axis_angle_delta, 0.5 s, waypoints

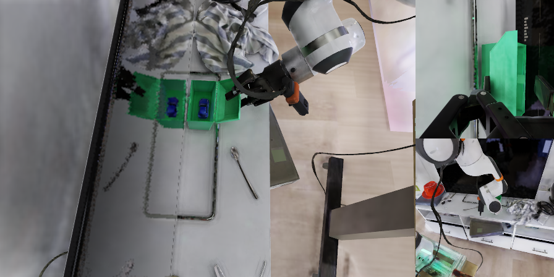R 591 -181 96, 72 41 -55, 57 9 82, 55. Camera 576 217 828, 8 -34 -94, -97 -23 1

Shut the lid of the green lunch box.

position: -0.4 0.2 2.5; rotation: 0.80 -0.06 0.60 0.6
